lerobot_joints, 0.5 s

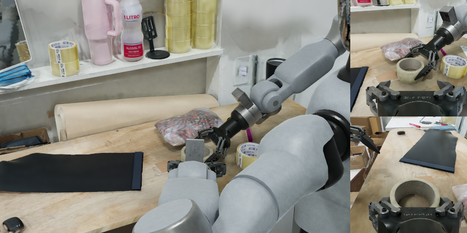R joints -146 -39 79 116 79 -1 -3, 433 9 24, 32 78 -53, 92 -38 -1, 95. L joints 8 7 62 -141 -67 4 2, 350 91 87, 55 -72 -42, -79 -61 0, 101. Camera -268 845 739, 60 -65 -46, -73 -68 0
{"right_j1.pos": -145.7, "right_j2.pos": -38.6, "right_j3.pos": 79.3, "right_j4.pos": 116.3, "right_j5.pos": 79.0, "right_j6.pos": -1.3, "right_j7.pos": -3.5, "right_grip.pos": 93, "left_j1.pos": 7.8, "left_j2.pos": 7.1, "left_j3.pos": 61.6, "left_j4.pos": -141.0, "left_j5.pos": -66.5, "left_j6.pos": 4.0, "left_j7.pos": 1.6, "left_grip.pos": 100}

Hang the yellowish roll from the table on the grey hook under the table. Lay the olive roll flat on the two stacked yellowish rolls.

{"right_j1.pos": -145.8, "right_j2.pos": -38.7, "right_j3.pos": 79.2, "right_j4.pos": 116.2, "right_j5.pos": 78.6, "right_j6.pos": -1.0, "right_j7.pos": -3.2, "right_grip.pos": 100, "left_j1.pos": 7.7, "left_j2.pos": 7.4, "left_j3.pos": 61.5, "left_j4.pos": -140.7, "left_j5.pos": -66.7, "left_j6.pos": 3.9, "left_j7.pos": 1.8, "left_grip.pos": 100}
